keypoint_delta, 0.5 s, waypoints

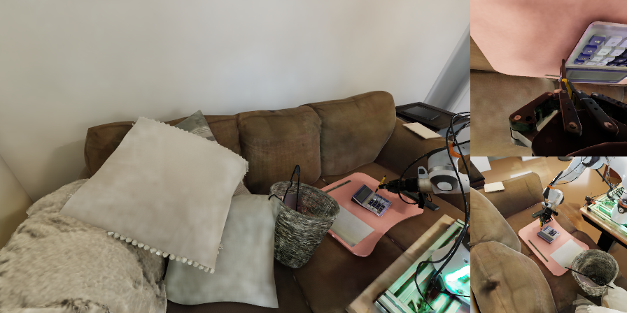R 861 773 877, -58 61 54, -69 -1 -72, 7. Camera 1025, 3 57 82, 100 -6 0

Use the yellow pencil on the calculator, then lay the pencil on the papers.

R468498456494499495504499505
